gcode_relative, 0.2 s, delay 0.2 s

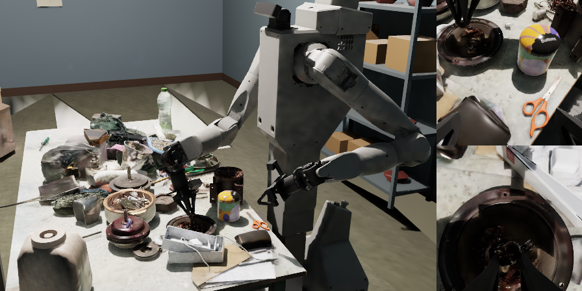R 533 210 91, -19 48 -86, 93 37 0, 19. L 287 321 163, 55 -61 -57, -74 -67 0, 89. Camera 967 1698 912, -32 -88 -34, -94 34 0

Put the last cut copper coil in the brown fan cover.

T1 G91 G1 X0.3 Y4.7 Z-26.1 A0.1 B-0.2 C0.1 S6.9
